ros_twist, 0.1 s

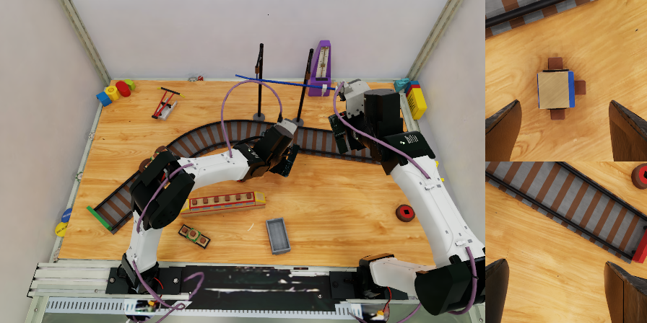R 333 -247 249, 77 11 -62, 31 -92 23, 71. L 356 -69 67, 64 -36 -68, -48 -88 2, 66. Camera -178 10 953, 51 3 -86, 2 -100 -2

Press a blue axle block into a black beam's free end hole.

right_twist: {linear: {x: 0.000, y: 0.000, z: 0.000}, angular: {x: 0.00, y: 0.00, z: 0.00}}
right_gripper: {position: 0.071}
left_twist: {linear: {x: 0.000, y: 0.000, z: 0.000}, angular: {x: 0.01, y: 0.03, z: 0.01}}
left_gripper: {position: 0.067}
